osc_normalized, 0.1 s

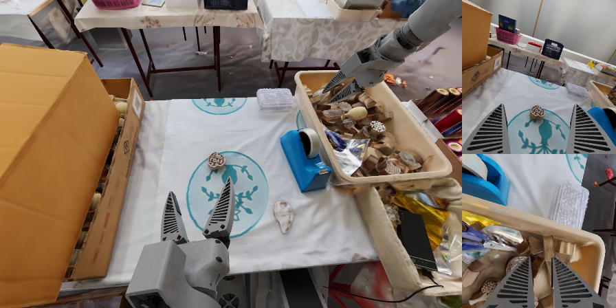R 724 -162 113, 29 17 -94, 90 29 33, 34. L 360 264 182, 94 0 -35, 12 -95 30, 119. Camera 232 218 542, 51 -5 -86, -3 -100 4

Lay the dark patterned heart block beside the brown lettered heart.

[0.021, 0.025, 0.010, -0.015, -0.017, 0.009, 0.51, 0.000, 0.000, 0.000, 0.000, 0.000, 0.000, -0.98]
